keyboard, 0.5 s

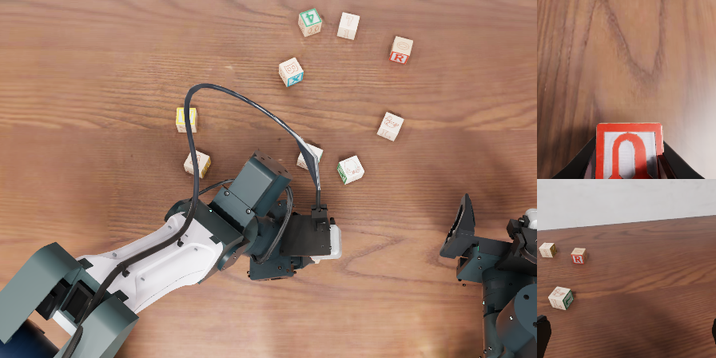R 309 723 206, 17 23 96, 98 2 -17, 95. L 72 853 183, 64 77 0, 0 0 -100, 29. Camera 894, 2 95 32, 100 -2 0

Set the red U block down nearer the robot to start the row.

R> a42 w55 k6 q7 l1 x13 L> d8 f15 x21
